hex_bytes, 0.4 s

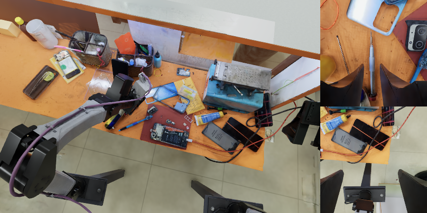R 370 447 68, 8 86 51, 99 0 -16, 87. L -115 747 233, 39 85 35, 66 1 -75, 24. Camera 774, 0 96 29, 100 0 0

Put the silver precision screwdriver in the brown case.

8008008008008008000007618148967DD76F7F1B66
